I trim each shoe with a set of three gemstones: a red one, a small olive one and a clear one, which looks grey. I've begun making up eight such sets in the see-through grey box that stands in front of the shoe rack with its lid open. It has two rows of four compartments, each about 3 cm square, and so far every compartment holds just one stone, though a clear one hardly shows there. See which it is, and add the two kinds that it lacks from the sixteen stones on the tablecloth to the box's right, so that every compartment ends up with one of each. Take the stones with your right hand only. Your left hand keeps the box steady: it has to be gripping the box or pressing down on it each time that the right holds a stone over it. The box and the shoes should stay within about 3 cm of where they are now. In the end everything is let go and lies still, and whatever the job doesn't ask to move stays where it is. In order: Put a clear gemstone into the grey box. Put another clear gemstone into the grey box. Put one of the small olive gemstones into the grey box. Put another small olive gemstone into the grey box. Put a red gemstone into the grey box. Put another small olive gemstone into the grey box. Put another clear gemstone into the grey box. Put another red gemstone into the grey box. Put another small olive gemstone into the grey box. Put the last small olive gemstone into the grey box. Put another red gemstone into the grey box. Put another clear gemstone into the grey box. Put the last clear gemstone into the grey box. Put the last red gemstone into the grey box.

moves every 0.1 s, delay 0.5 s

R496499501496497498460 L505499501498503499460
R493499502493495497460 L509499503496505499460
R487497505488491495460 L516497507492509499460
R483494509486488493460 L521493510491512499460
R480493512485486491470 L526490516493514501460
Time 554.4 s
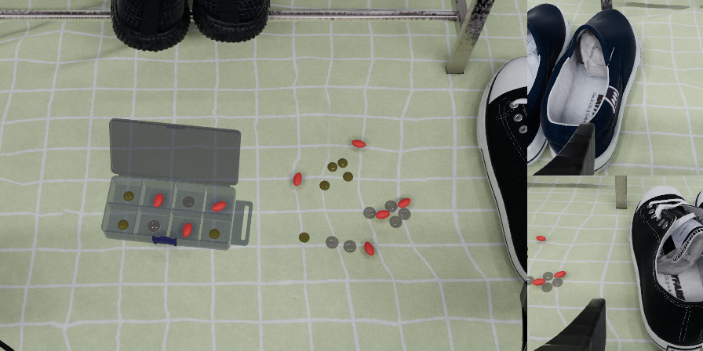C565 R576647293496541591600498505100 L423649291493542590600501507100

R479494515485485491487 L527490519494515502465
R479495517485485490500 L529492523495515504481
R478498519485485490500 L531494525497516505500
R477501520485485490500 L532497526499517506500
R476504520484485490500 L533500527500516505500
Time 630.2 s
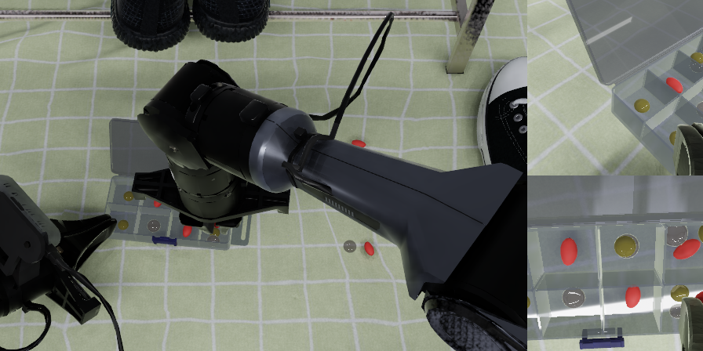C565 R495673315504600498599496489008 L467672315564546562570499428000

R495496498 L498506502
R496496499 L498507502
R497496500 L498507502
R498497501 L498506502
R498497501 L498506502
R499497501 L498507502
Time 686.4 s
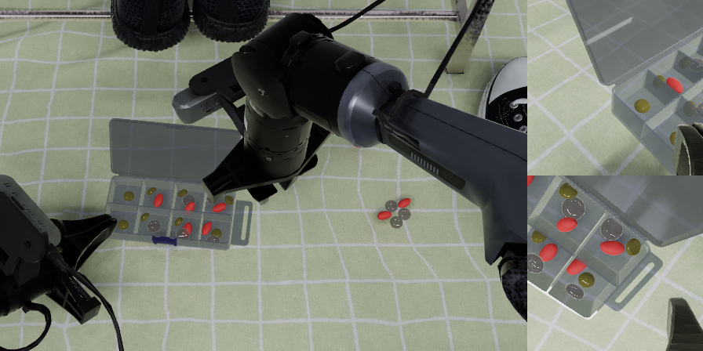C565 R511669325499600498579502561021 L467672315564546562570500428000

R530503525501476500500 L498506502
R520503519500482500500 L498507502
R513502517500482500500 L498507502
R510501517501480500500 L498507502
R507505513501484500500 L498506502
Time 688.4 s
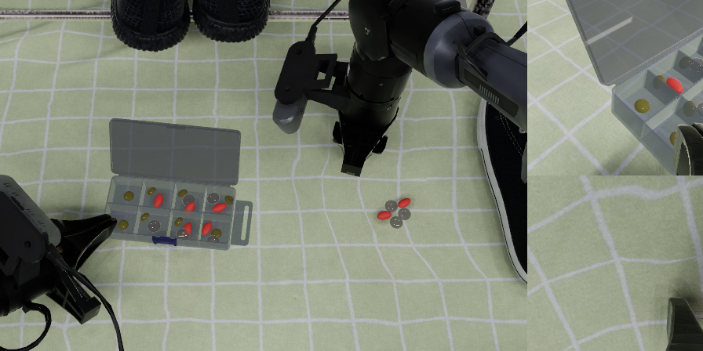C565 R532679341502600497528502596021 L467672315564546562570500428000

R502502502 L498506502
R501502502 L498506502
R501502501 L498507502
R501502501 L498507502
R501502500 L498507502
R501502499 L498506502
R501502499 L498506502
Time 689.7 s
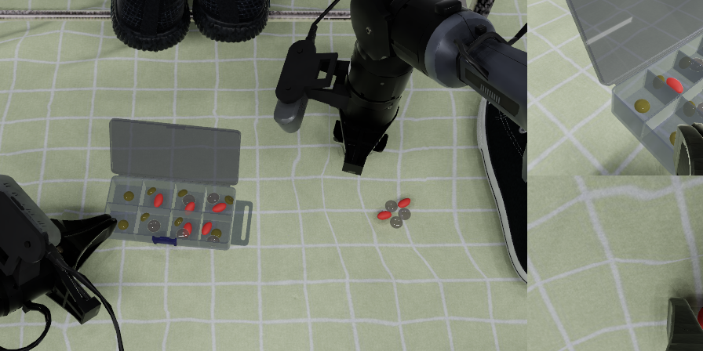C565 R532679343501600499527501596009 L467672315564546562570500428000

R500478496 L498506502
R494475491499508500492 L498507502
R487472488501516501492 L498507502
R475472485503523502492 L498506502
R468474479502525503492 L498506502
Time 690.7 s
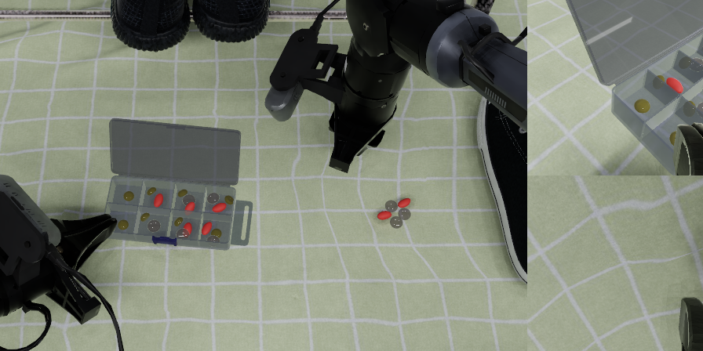C565 R528673338501600498546501589008 L467672315564546562570500428000

R458484483502526504492 L498507502
R457485484502526504492 L498506502
R458486484502525504492 L498506502
R459489483502525504492 L498507502
R459490484501525504492 L498507502
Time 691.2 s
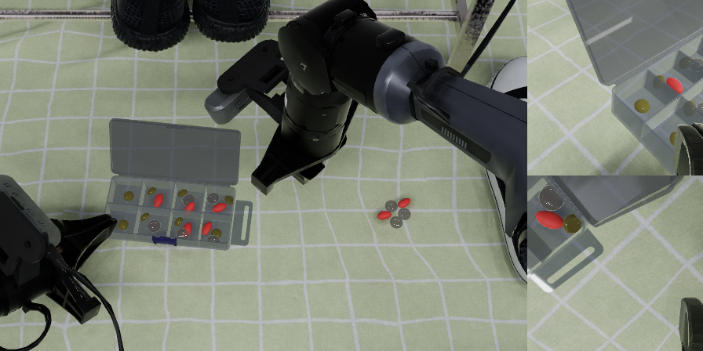C565 R514670328499600499573502568008 L467672315564546562570500428000

R458491485501525504492 L498506502
R458492485501525503492 L498506502
R471491489501517502492 L498507502
R475492491500515502492 L498507502
R476492493500514502492 L498506502
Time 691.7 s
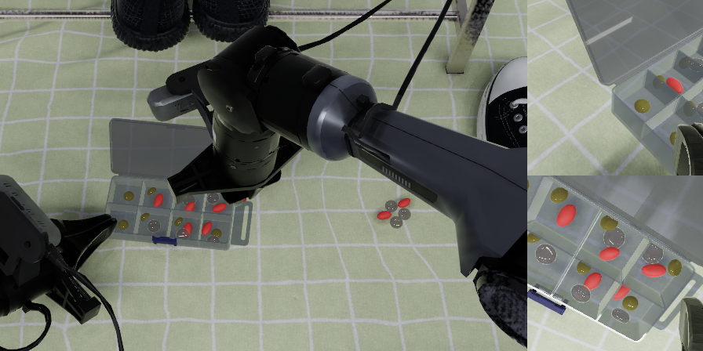C565 R497669321495600502592504538008 L467672315564546562570500428000

R476492494500515501492 L498506502
R481492495500511501492 L498507502
R483492495500513501492 L498507502
R485493497500515501492 L498506502
R487493498500515501492 L498506502
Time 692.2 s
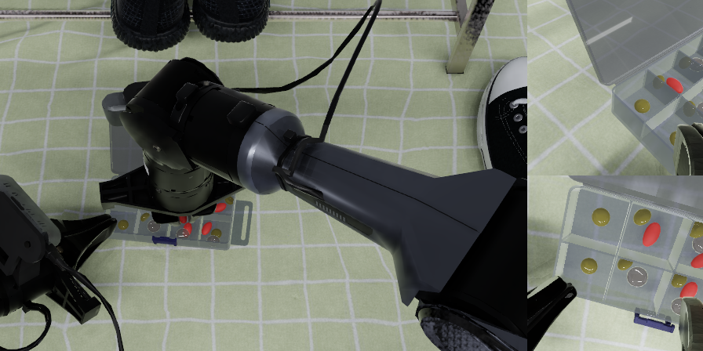C565 R485670317494600503599506513008 L467672315564546562570500428000

R492495498501510501492 L498507502
R495496498501505501492 L498507502
R495498498 L498506502
R497500498 L498506502
R497500498 L498507502
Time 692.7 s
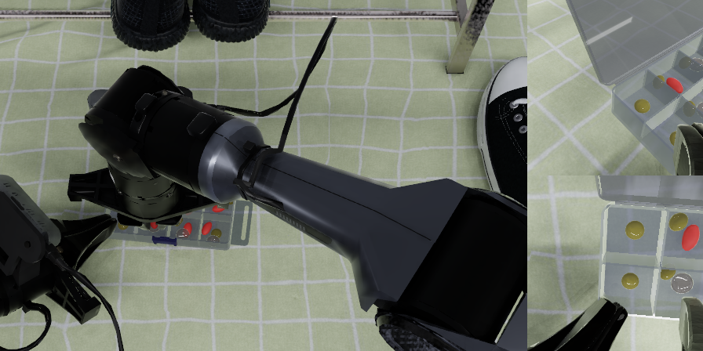C565 R479671316494600503600506493008 L467672315564546562570500428000

R497497498 L498507502
R496494499 L498506502
R496493499 L498507502
R496493499 L498507502
R496492499 L498507502
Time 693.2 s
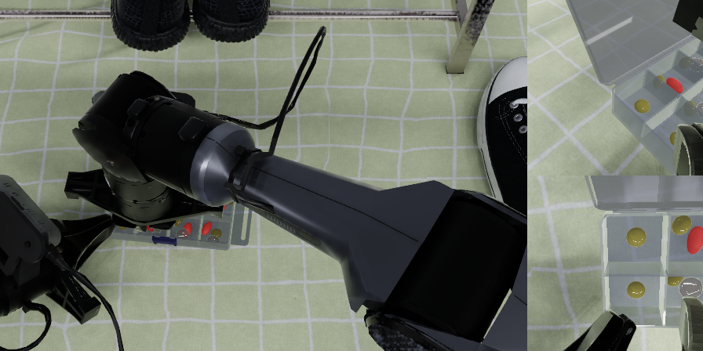C565 R478673316495600503599506489008 L467672315564546562570500428000

R496492499 L498506502
R497493499 L498507502
R497494499 L498507502
R498495499 L498506502
R499495499 L498506502
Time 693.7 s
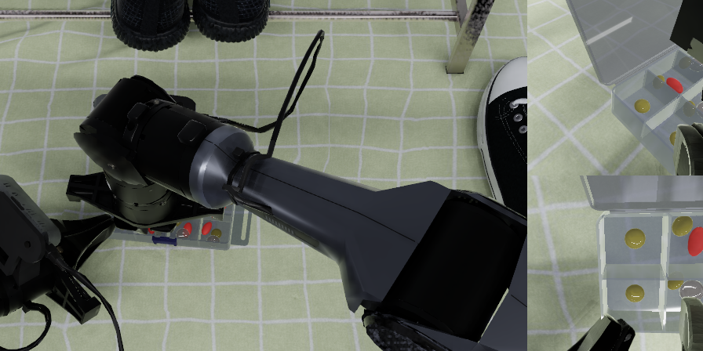C565 R478674316495600503599505489008 L467672315564546562570500428000

R499496500 L498507502
L498507502
L498506502
L498506502
L498507502
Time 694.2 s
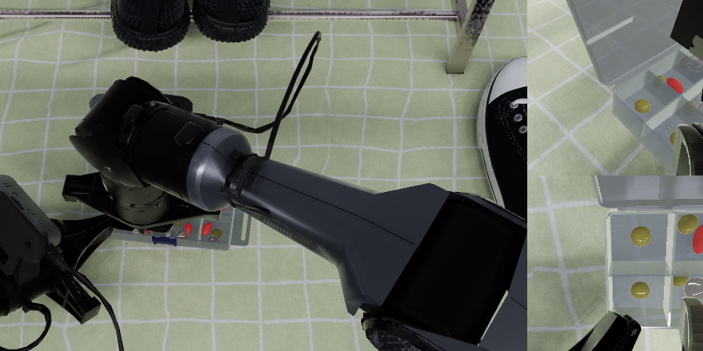C565 R477673315494600504599506489008 L467672315564546562570500428000

R501504500 L498507502
R500507500 L498506502
R500507499 L498506502
R501506499 L498507502
R501506499499500499514 L498507502
R501506499499500499506 L498506502
R501506499 L498506502
R501506499 L498507502
R501506499 L498507502
R501505499 L498506502
R501504499 L498506502
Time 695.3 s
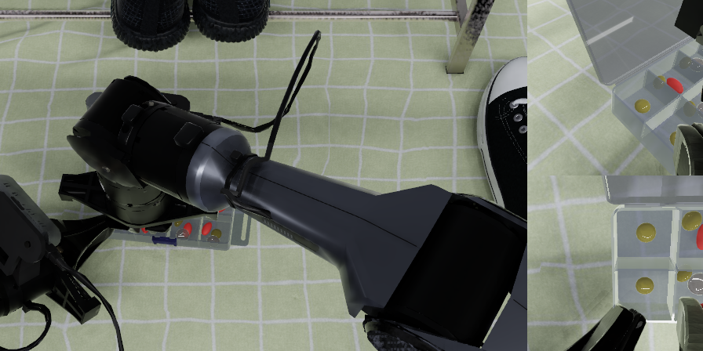C565 R477672315494600505599507490017 L467672315564546562570500428000

R501493499 L498507502
R501483499 L498507502
R509481501499508500500 L498506502
R516480503499516500500 L498506502
R528482505499523501506 L498507502
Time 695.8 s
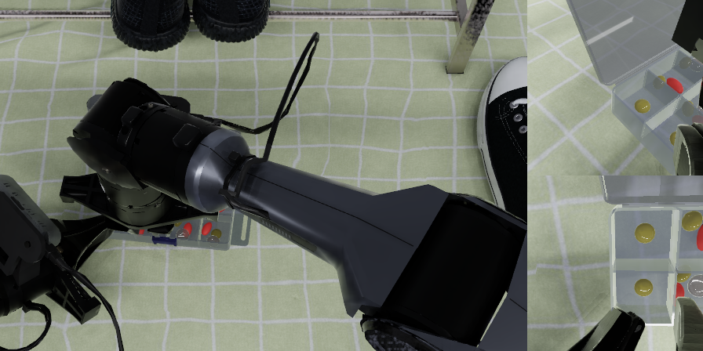C565 R477673315494600504599506490014 L467672315564546562570500428000

R539485506499526500506 L498507502
R545490506499526499500 L498506502
R544493507499526500500 L498506502
R544495508500526500500 L498507502
R545496508500526500500 L498507502
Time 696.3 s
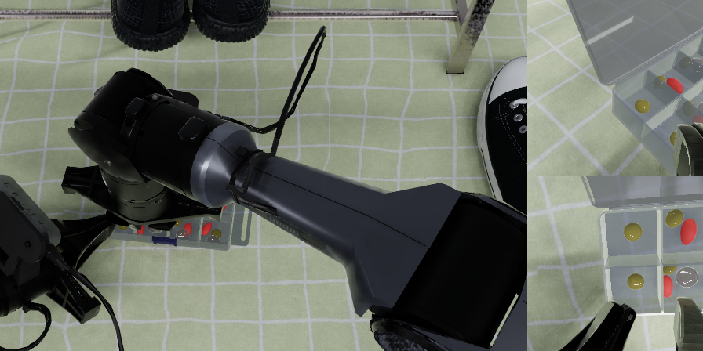C565 R481669315495600504597506477016 L467672315564546562570500428000

R545497508500526500500 L498507502
R545497508500525500500 L498507502
R544498507500525499500 L498506502
R544499507500525499500 L498507502
R545500506500525499500 L498507502
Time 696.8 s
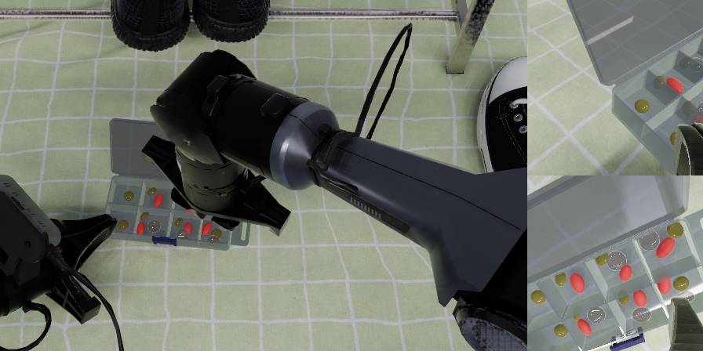C565 R499667316498600501582502443019 L467672315564546562570500428000

R545501506500525500500 L498506502
R531500505500517500500 L498507502
R527500505500515500500 L498507502
R525500504500514500500 L498507502
R526501503500515500500 L498506502
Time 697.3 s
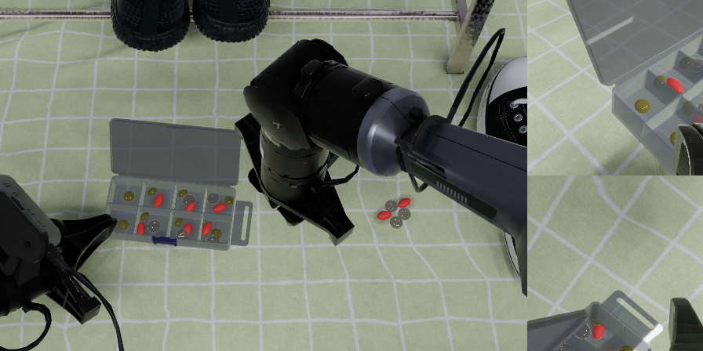C565 R517668317500600500557500418019 L467672315564546562570500428000

R520500502500512500500 L498506502
R516501502500510500500 L498507502
R513502502500509500500 L498507502
R512503501500509500500 L498506502
R511502501500508500500 L498506502
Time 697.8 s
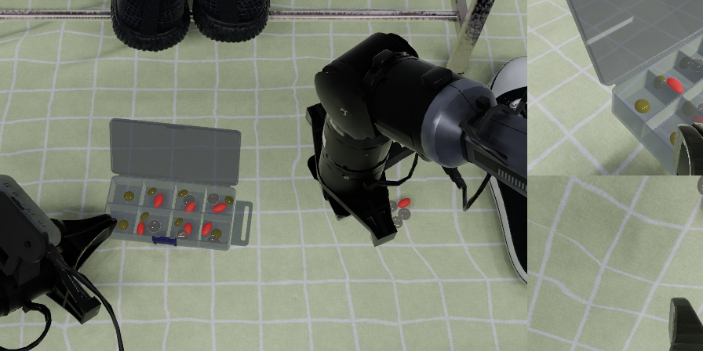C565 R529669319501600499536499407019 L467672315564546562570500428000

R511502501500507500500 L498507502
R511502501501507500500 L498507502
R510502501500507500500 L498506502
R508501500500506500500 L498506502
R506499500501504500500 L498507502
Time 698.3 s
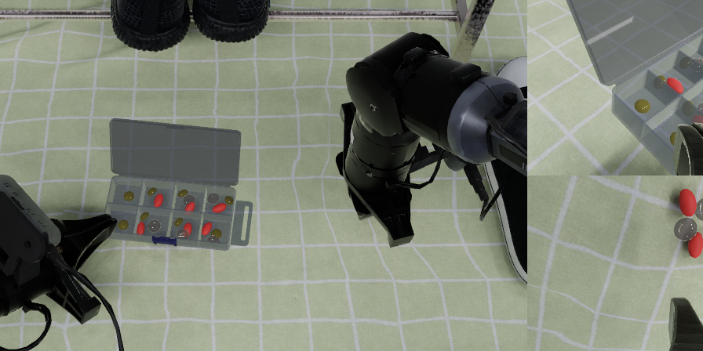C565 R534671319501600498525498403019 L467672315564546562570500428000

R504499500 L498507502
R503498500 L498506502
R503498501 L498506502
R503498500 L498507502
R503498500 L498507502
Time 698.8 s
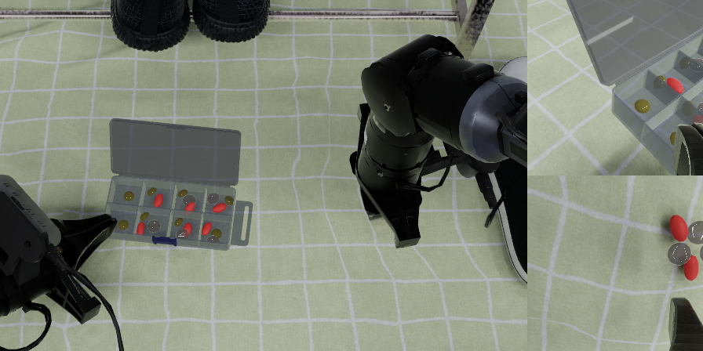C565 R536672320501600498518498402019 L467672315564546562570500428000

R502499500 L498507502
R501499501 L498506502
L498506502
L498507502
R501503501500496500500 L498507502
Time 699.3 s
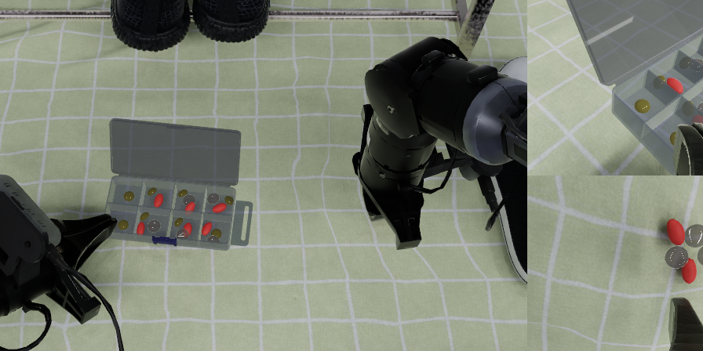C565 R537672319501600498517498401019 L467672315564546562570500428000

R501506501500494500500 L498506502
R501508500500494500500 L498507502
R501509500499496500500 L498507502
R501512500 L498506502
R501514499 L498506502
R500515498 L498507502
R500512498 L498507502
R500511498 L498506502
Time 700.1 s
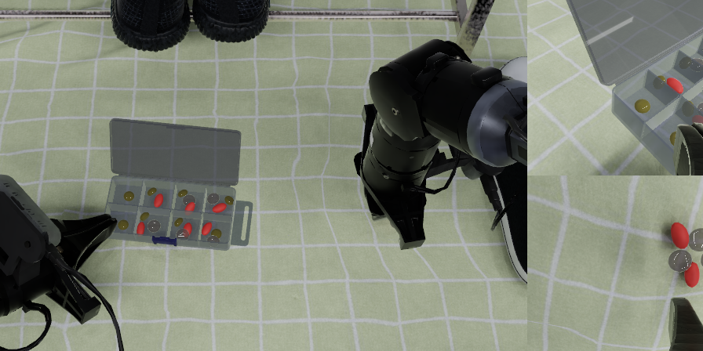C565 R537672320500600500520500402019 L467672315564546562570500428000

R500511499 L498506502
R500511498 L498507502
R500510498 L498507502
R501510498 L498506502
R501508498 L498507502
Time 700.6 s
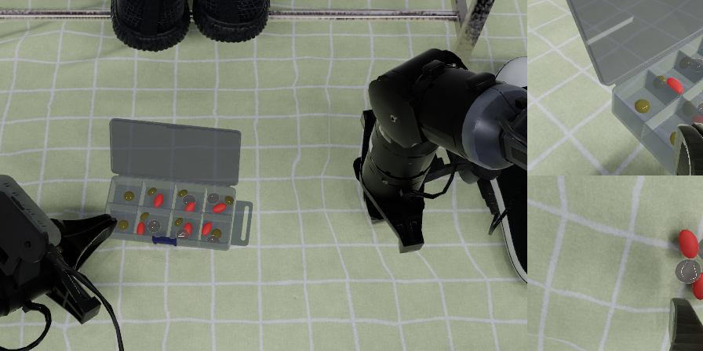C565 R537676320500600500520500402019 L467672315564546562570500428000

R501507498 L498507502
R500505498 L498506502
R500505498 L498506502
R500505498 L498507502
R500505498 L498507502
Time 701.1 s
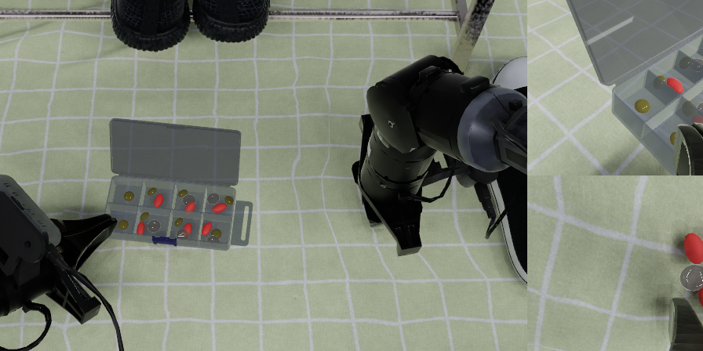C565 R537678320500600500520500402019 L467672315564546562570500428000

R500504499 L498506502
R500502499 L498507502
L498507502
L498506502
R500501500500499500480 L498506502
R500501500500500500480 L498507502
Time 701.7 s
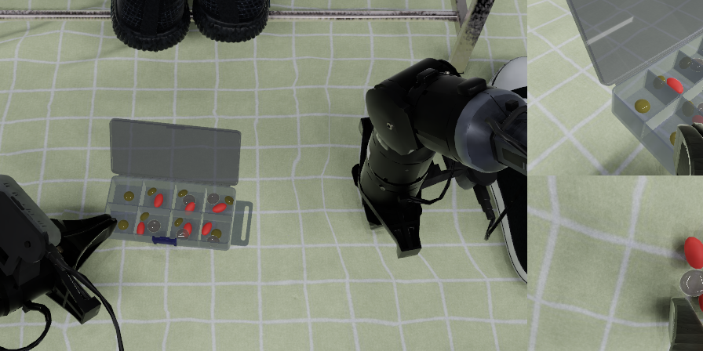C565 R538679320500600499521499402019 L467672315564546562570500428000

R500501499500500499492 L498507502
R500501499500500499492 L498506502
R500501499500500500492 L498507502
R500489499 L498507502
R500478499 L498506502
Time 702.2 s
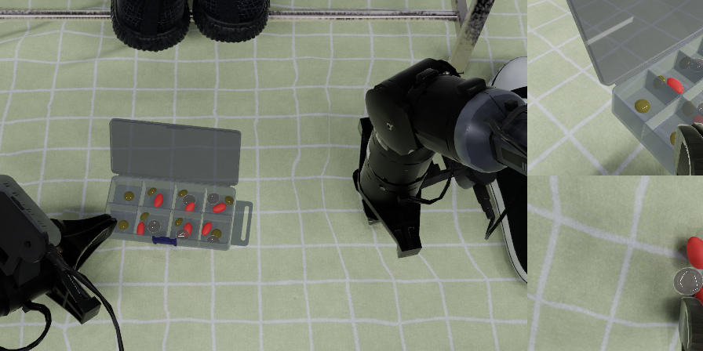C565 R538679320500600499521499402009 L467672315564546562570500428000

R500480499 L498506502
R498483501 L498507502
R497488503 L498507502
R497490504 L498506502
R496490504 L498506502
R496490504 L498507502
R497492503 L498507502
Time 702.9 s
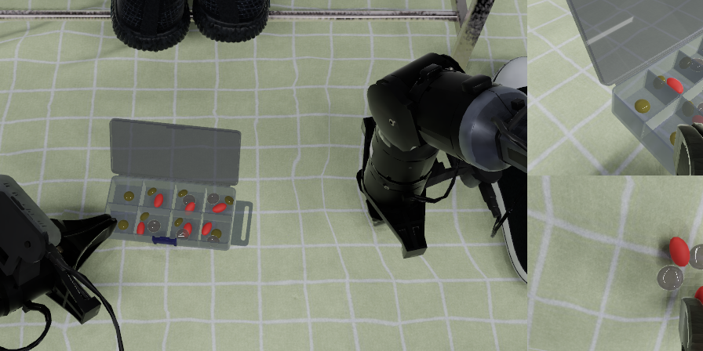C565 R538676319502600497521497402009 L467672315564546562570500428000

R498496501 L498506502
L498507501
L498507502
L498507502
R491493500500492501492 L498506502
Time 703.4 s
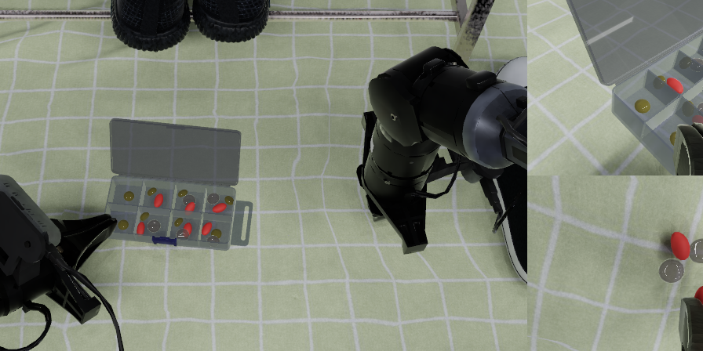C565 R538674320501600498521498402009 L467672315564546562570500428000

R482487500501484501492 L498506502
R470485501502479502492 L498507502
R462487501503478503492 L498507502
R469492500502483503492 L498507502
R468496500501484502492 L498506502
R465499499501483501492 L498506502
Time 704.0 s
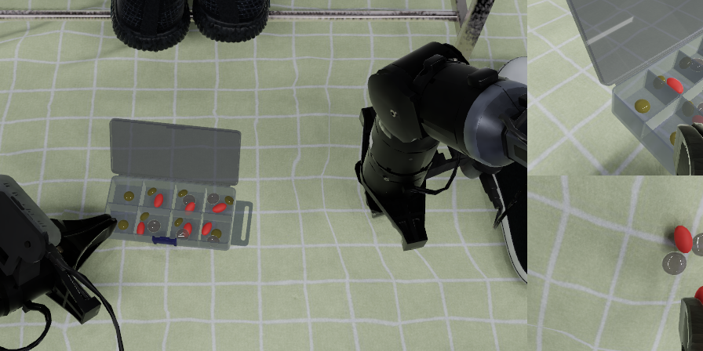C565 R536672320500600499528499404009 L467672315564546562570500428000

R470501500501485501492 L498507502
R467502499502483501492 L498507502
R464502500502482501492 L498506502
R469503500502485501492 L498507502
R467503501502484501492 L498507502
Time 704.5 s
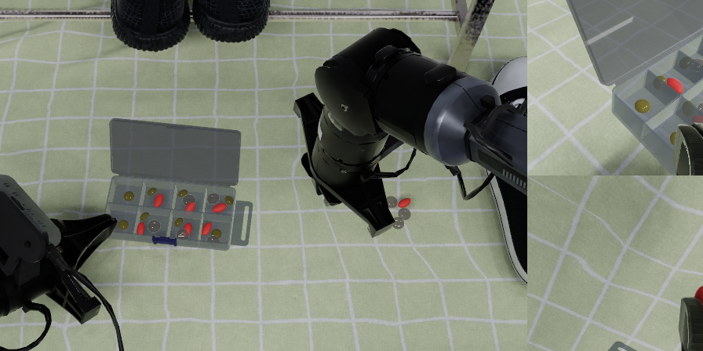C565 R521666321495600503551505414009 L467672315564546562570500428000

R463503501503482501492 L498506502
R469504501502484501492 L498506502
R467504500503483500492 L498507502
R464505500503482500492 L498507501
R469505501503485500492 L498506502
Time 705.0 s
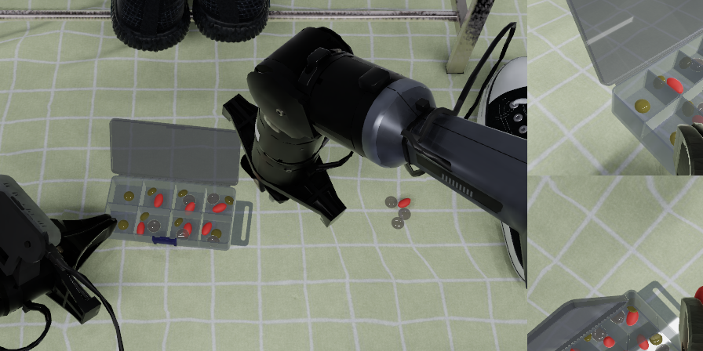C565 R507665322492599506569510428009 L467672315564546562570500428000

R467505501504484500492 L498506502
R464506502505482500492 L498507502
R470506502504484500492 L498507502
R471507502504484499492 L498506502
R473508502503485498492 L498507502
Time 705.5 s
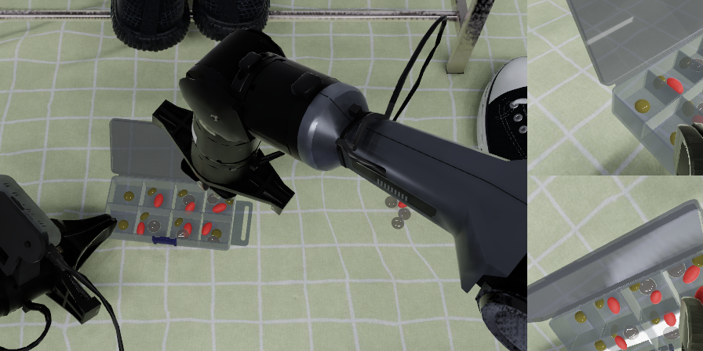C565 R492665323487599508583515447009 L467672315564546562570500428000

R474508502503486497492 L498507502
R480508502502489497492 L498506502
R484508501503487497492 L498507502
R487509502503485497492 L498507502
R489509502503485497492 L498506502
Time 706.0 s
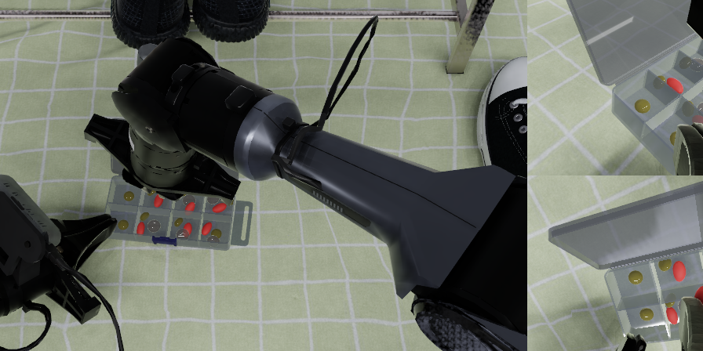C565 R478666323484598510592519467009 L467672315564546562570500428000

R493508502502489497492 L498506502
R497509502502494498492 L498507502
R499511502501497498492 L498507502
R500514502 L498506502
R500516502 L498506502
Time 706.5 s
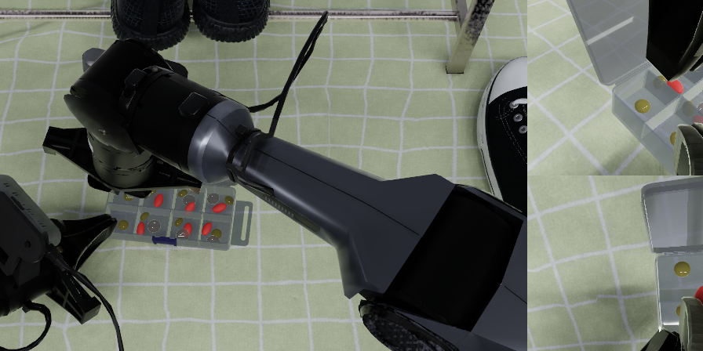C565 R471667323484598510597517484009 L467672315564546562570500428000

R499513502 L498507502
R499511502 L498507502
R500510502 L498506502
R501509502 L498507502
R501509502 L498506502
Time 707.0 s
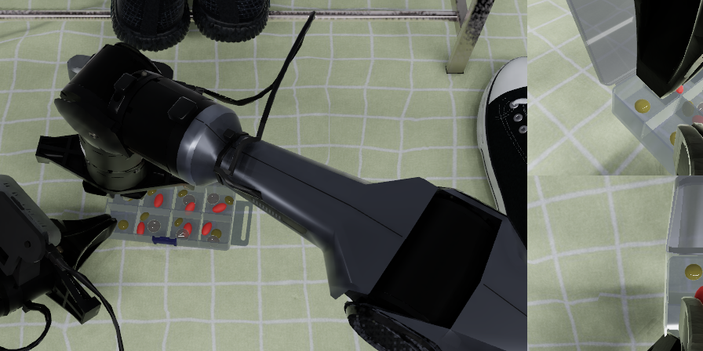C565 R470669323486599509598516488009 L467672315564546562570500428000

R501509502 L498507502
R501507501 L498507502
R500505501 L498506502
R500502500 L498507502
L498507502
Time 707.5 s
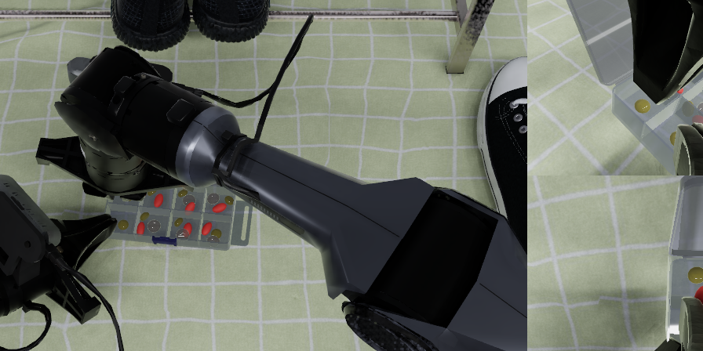C565 R470670324485598510598516489009 L467672315564546562570500428000

L498507502
L498506502
R500503500 L498506502
R500507500 L498507502
R500506500 L498507502
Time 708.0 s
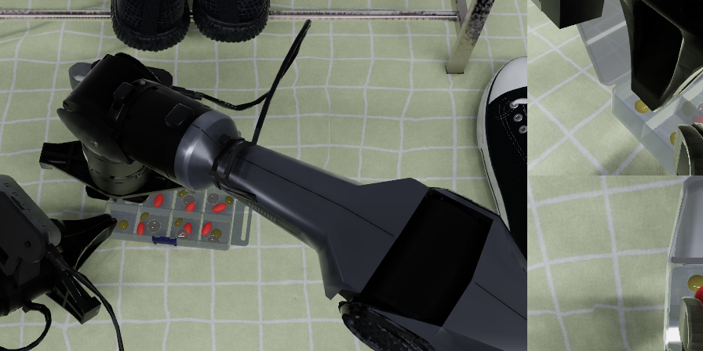C565 R470672324486599510598515489009 L467672315564546562570500428000

R500504500 L498506502
R500502500500500500514 L498507502
R500501500500500500506 L498507502
L498507501
L498506502
L498506502
L498507502
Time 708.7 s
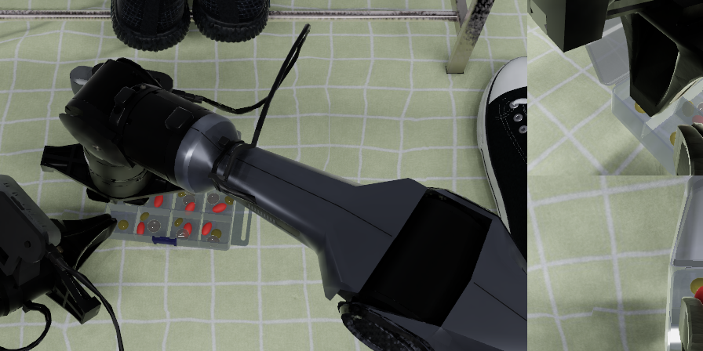C565 R470674324486598510598515490011 L467672315564546562570500428000

L498507502
R501491500 L498506502
R501481500 L498506502
R509479499500492499500 L498507502
R517477499500485498500 L498507502
